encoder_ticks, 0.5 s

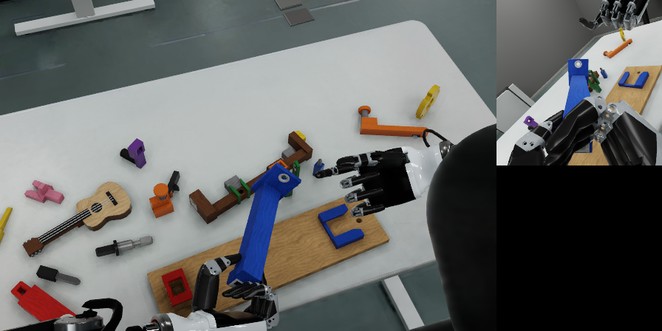R joints 87 -54 -21 100 46 17 -15, 360 -44 263, 29 85 45, 34 35 -87, 46, tips -47 118 180, -50 183 196, -52 124 145, -72 130 134, -91 136 124. L joints -44 58 -9 -114 -104 17 26, 293 90 166, 86 -46 -24, -51 -68 -53, 31, tips 51 110 186, 55 177 196, 55 125 144, 76 130 135, 96 133 126. Camera -14 172 858, 56 -15 -82, -26 -97 0
3038,1436,1812,3186,2576,2238,1873,46,-47,118,180,-50,183,196,-52,124,145,-72,130,134,-91,136,124,1551,2704,1948,752,867,2238,2342,31,51,110,186,55,177,196,55,125,144,76,130,135,96,133,126

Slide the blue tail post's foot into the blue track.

2976,1464,1803,3176,2621,2229,1935,51,-46,118,180,-50,183,196,-52,124,145,-72,130,134,-91,136,124,1551,2704,1948,752,867,2238,2342,0,51,110,186,55,177,196,55,125,144,76,130,135,96,133,126
